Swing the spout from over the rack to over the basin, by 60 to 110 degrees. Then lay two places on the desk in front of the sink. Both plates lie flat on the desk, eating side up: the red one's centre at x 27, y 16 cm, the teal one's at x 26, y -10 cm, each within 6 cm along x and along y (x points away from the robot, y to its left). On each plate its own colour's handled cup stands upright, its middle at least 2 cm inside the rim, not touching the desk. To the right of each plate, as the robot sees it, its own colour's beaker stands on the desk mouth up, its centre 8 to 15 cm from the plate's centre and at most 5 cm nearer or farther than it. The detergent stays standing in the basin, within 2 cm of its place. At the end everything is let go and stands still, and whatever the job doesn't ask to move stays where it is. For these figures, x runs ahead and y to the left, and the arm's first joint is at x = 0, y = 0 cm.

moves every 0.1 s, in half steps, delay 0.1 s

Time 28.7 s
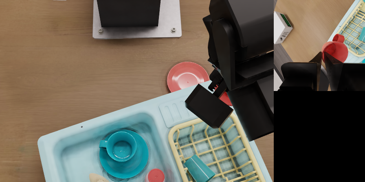C568 R545635315534592521438538431003

hold
hold
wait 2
R502502502500502502496
R501514514501506508496
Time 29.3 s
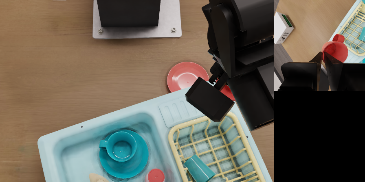C568 R545634316534592520438538431003

R500528526501510514496
R499542538500514522496
R498550544496516526496
R493558553495520531496
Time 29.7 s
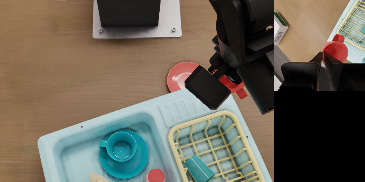C568 R545638320527595519431532435003

R485560558491524531496
R479562560487526531496
R473560559482528530496
R469556555480528526496
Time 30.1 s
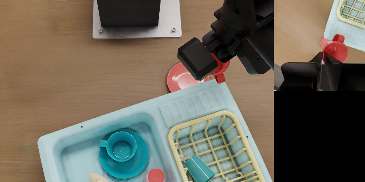C568 R542651334505600508416509447003

R466550549478526520496
R467542541477522516496
R471534535481518512496
R478524524485514509496
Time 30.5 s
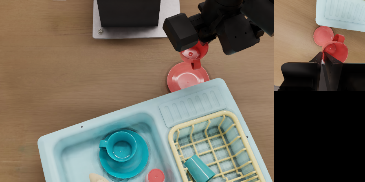C568 R535661343491599493408489462003

R485512513490510505496
R494504504494504503496
hold
hold
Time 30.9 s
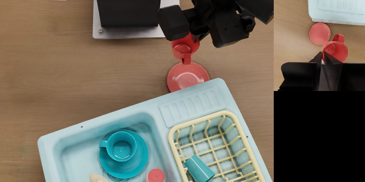C568 R532663346487598488407484468003

hold
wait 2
R502510496500508498496
R505522492500516496496
R507528489498520496496
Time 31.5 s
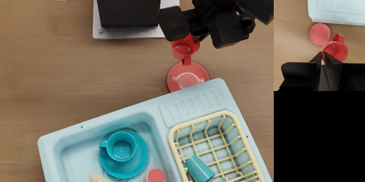C568 R533664345487598488406484471003

R505522492498516498496
R505522492500514500496
R505526492500514500496
R507528489498514498496
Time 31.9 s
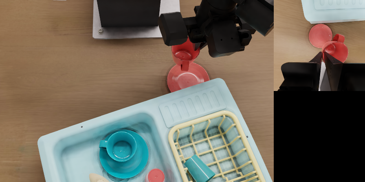C568 R534669344487598488403485481003

R507528489498512498496
R505528492500512498496
R505528492500508498496
R507526489
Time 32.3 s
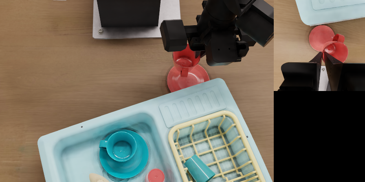C568 R535675342487598488402486490003

R507528491
R507528491
R507528491
R509526489
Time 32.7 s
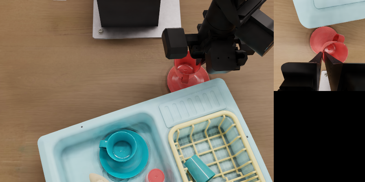C568 R536680340487598488401486491003

R509528489
R507522491
R503518494
R504510498
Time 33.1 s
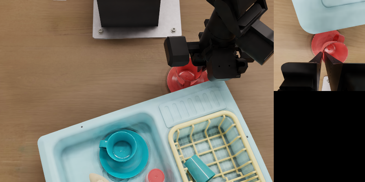C568 R537685339487598488401486491003

R502504498
R500500500500500500514
R502500498500500500514
R502500500500500500513
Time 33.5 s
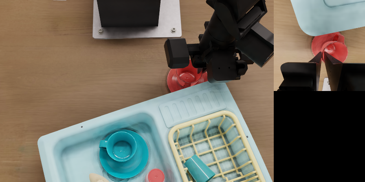C568 R537686338487598488401486491012

hold
hold
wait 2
R498466504498498496500
R496432504493496493500
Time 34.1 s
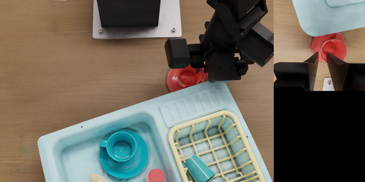C568 R538685338488598488401487491017

R486422503488494483500
R476428498484490475500
R472432496482488473523
R474432496480488474523
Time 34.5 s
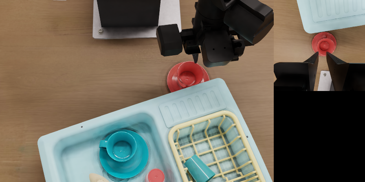C568 R534670338501598479401498487023

R472430496480490474511
R472430496479488472500
R484460499488492483500
R494488501497498494500
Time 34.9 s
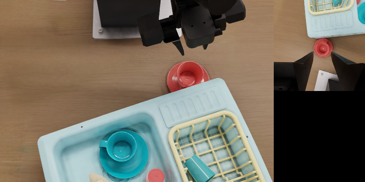C568 R530657337521592468403514478040

hold
hold
hold
hold
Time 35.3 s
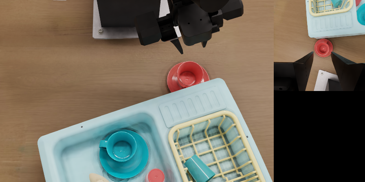C568 R529657338522592468404515478040

R501498492
R504498476496498498500
R508496449490496495500
R509496423483494491500
R504498401479494492500
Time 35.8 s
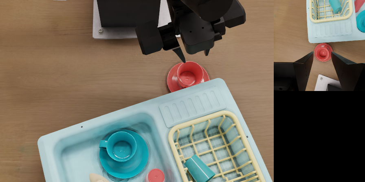C568 R530657331524590464404516476040

R494500388475492492500
R483502377471492494500
R469508374470492497500
R457512375468492499500
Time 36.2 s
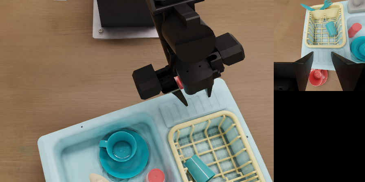C568 R528658308531581451406516469040

R446516384466492503500
R439520397466492505500
R438520413470494507500
R442518433474496506500
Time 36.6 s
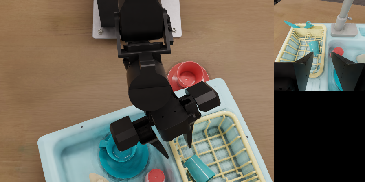C568 R517662286533569435408507461040

R454514454480498506500
R472510474488498505500
R489504489
hold
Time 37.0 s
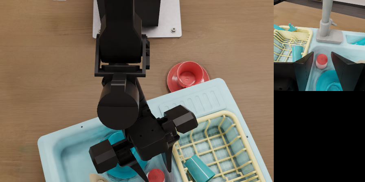C568 R510664278532562428409499459040

hold
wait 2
R500512500502500500500
R500524498506502501500
R500530500506502503500
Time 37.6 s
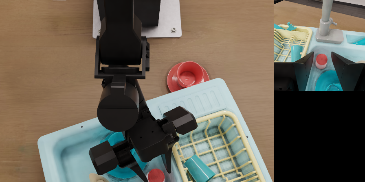C568 R510666278532563429409499459040

R498530498506504503500
R498530498506504503500
R500522496
R500516498
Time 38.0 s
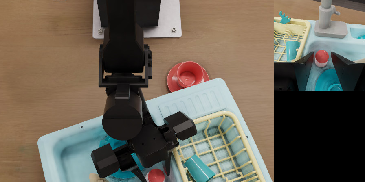C568 R509672277529567431408499461040

R498508500
hold
R500500500500500500460
R500500500500500500460
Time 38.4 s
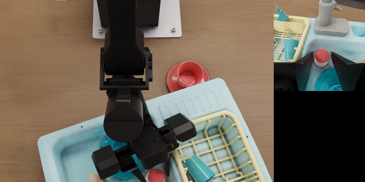C568 R509673277528567431408499461034

R500500500500500500471
R500500500500500500473
R500500500500500500473
R500500500500500500473
R487468513504502498490
R474436526508506497490
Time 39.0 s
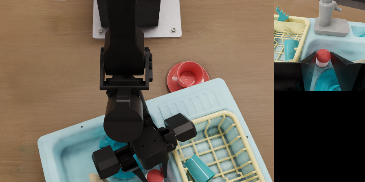C568 R509672278528567432408499461028

R453422532518514496490
R440422529524518496490
R434420526528522494490
R434420528528522494490
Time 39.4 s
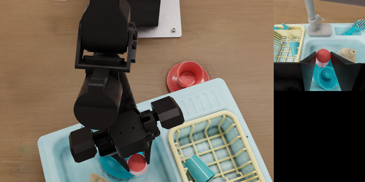C568 R499657283524575438405506471028

R434420528528522494490
R432420528528522496490
R434422528530522495490
R436422530530522493490
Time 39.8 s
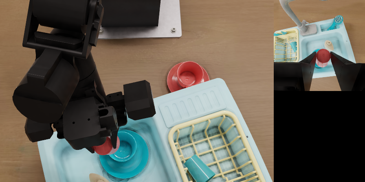C568 R486641288518585451402514488028

R461452517516514497490
R489486507506506499490
hold
hold
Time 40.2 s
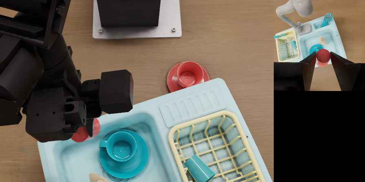C568 R480633290516589458401516497028

hold
hold
R492506501502502498490
R478524506512510495490
R459548512525520492490
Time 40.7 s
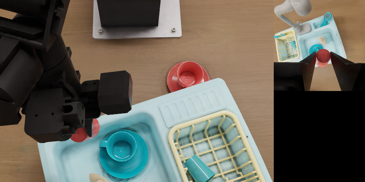C568 R478634291516590459401517499028

R442570523537530489490
R427588536547538484490
R420600551553542481490
R419606563556546479490
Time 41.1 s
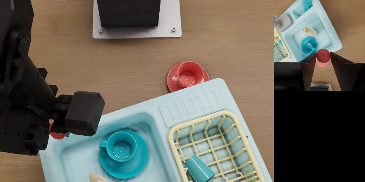C568 R467649296518597481406522526028

R426608579560548479490
R435604588562548477490
R446596593560544477490
R460584592554540477490
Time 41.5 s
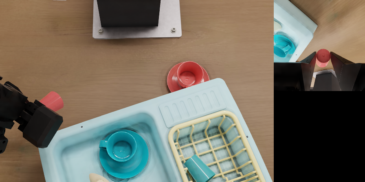C568 R452670313531594514424516563028

R471570585548534480490
R480556574541528482490
R489540557531520485490
R495524533517512492490
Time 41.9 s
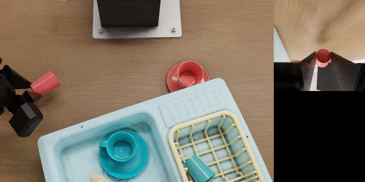C568 R447683329549581533441502581028

R499508510506504497490
hold
hold
hold
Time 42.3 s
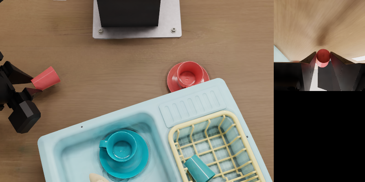C568 R447685332552578535444499583028

hold
R500512500498500504490
R500524500495502510490
R500530498495504512490
R498520498497502508490
R500512500
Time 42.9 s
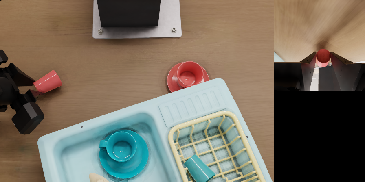C568 R447689332548582532445499584028

R500510500
R498506500
hold
R500502500500500500527
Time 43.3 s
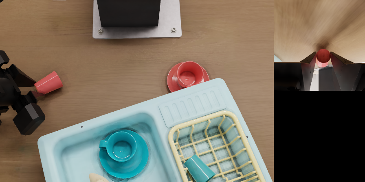C568 R447690332547582532446498584028

R500502500500500500527
R500502500500500500525
hold
hold
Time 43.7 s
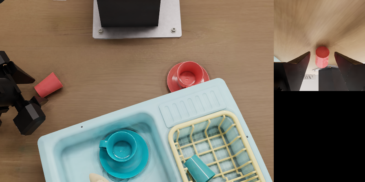C568 R447691332547582532445498584054

hold
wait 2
R500502502491500515500
R502504502480500528500
R504506502477500532500
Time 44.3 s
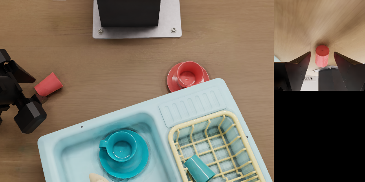C568 R447691332542586529445499584053

R502504500477500532500
R504504504479500532500
R502504502479500534500
R502504504479500534500
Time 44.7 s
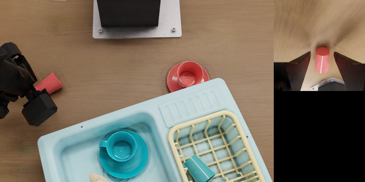C568 R448692332521597514445500584053

R504504502479500534500
R504504502479500534500
R502502502477500532500
R502500502477500532500
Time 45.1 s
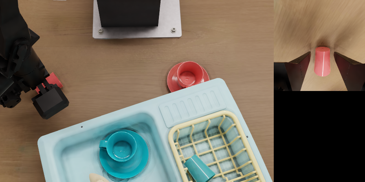C568 R448692333498600500445499584053

R502500504479500532500
R504502502479500534500
R504502504479500534500
R504500504477500532500
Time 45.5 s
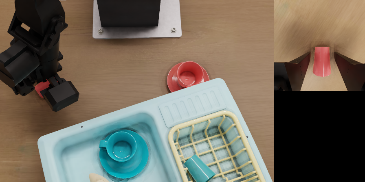C568 R449692333475596484445499583053

R502498504477500532500
R504500504477500532500
R506502505479500532500
R504500504479500532500
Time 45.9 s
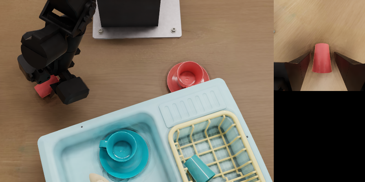C568 R449692334454584469444500583053

R504498506479500532500
R502498504486502519500
R502500502497500506500
R502504504502500500460
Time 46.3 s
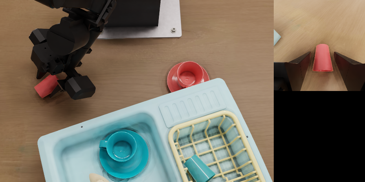C568 R449691334440570460444500583053

R500500500500500500460
R500498500500500500461
R500500500500500500468
R500500500500500500468
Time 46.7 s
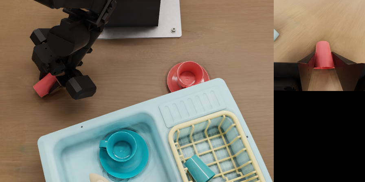C568 R450692334441570461444500583033

R500500500500500500468
R506464499498502498490
R512426497497502494490
R540416493492508483490
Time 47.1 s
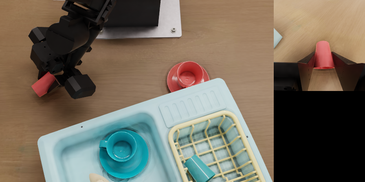C568 R450687333441570460445501583033

R563420487486512475490
R575420482481514469490
R573420484483516469490
R571420484485516469490
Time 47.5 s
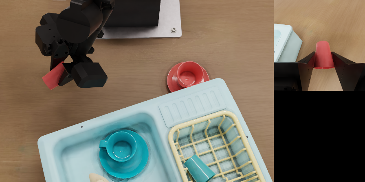C568 R462670330450576458453517587033

R571418482483514471490
R571418484483514471490
R573418482483514469490
R543450490490510481490
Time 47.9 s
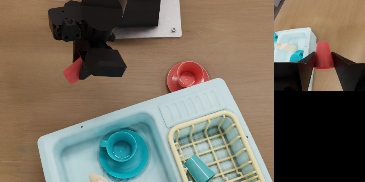C568 R476654326461579454468535588033

R514484497497504494490
hold
hold
hold
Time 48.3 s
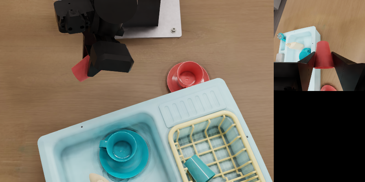C568 R479650325463580453473539588033

hold
R502504500500502498490
R506514499497506490490
R510528499496510480490
R516544499495516470490
R522554500495522462490
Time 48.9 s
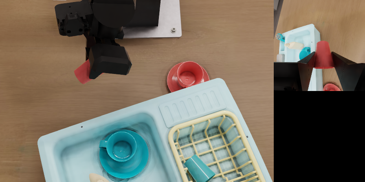C568 R481654325468582453481543588033

R526560504494528456490
R529564508496534452490
R533566511498536448490
R538564517499538444490
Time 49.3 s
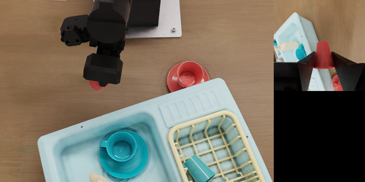C568 R486666326484588455513547587033

R540560521501540442490
R540554525505542443490
R538548527507540445490
R539540529508538449490
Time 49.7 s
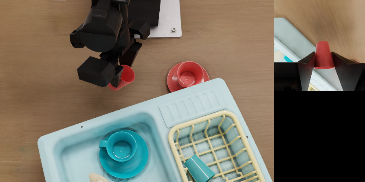C568 R494677330506591458554532578033

R537530529508536453490
R534524525509530459490
R528518522509526465490
R520512518508520473490
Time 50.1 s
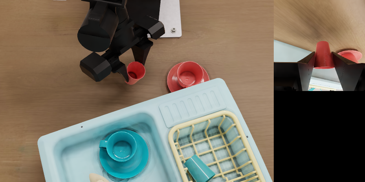C568 R500682335522589459576511564033

R511506511505512486490
R506502505501504494490
hold
hold
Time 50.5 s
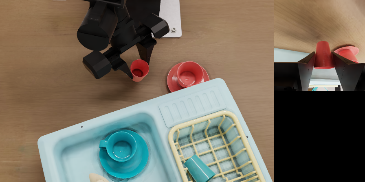C568 R503683337529587459582499557033

hold
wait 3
R502510496
R505520490
R507524483502502502490
